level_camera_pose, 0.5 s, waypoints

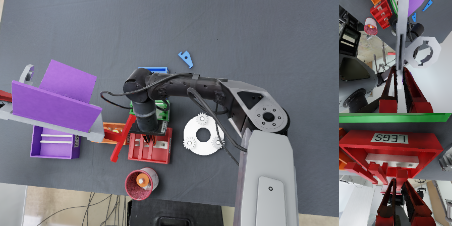R -177 595 -10, -10 80 -59, 99 6 -9, 12. L -295 235 50, 66 72 -19, 47 -21 86, 12. Camera 676, -19 97 13, 98 19 0
R456649247490580441599506491012 L426559262566572481547479586012

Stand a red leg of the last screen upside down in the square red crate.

R455650247495584446600500491000 L426559262566572481547479586000
